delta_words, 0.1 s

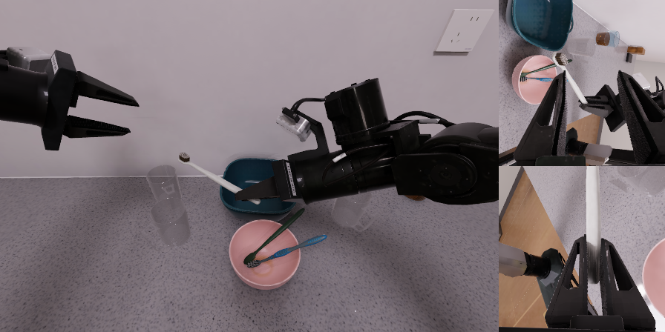R -1 240 225, -89 44 13, 43 69 58, 10. L -178 145 286, 66 51 56, 51 -84 17, 44. Camera 495, 0 64 77, 100 0 0

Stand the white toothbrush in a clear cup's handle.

R left 24 up 13 away 12 tipaway 7 ccw 1 tipleft 5 close 10 L right 0 close 1
